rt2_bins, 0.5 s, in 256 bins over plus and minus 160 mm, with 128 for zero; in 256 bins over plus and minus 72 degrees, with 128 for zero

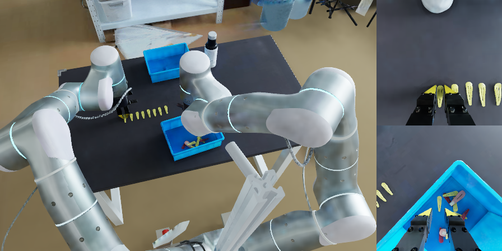R 529 -30 64, 1 1 -100, -66 -75 -2, 23. L 679 248 13, 0 0 -100, -4 -100 0, 12. Camera -108 146 1091, 52 -13 -85, -25 -97 0

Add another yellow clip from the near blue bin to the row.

0 130 127 103 128 128 128 189 128 128 128 128 128 128 235
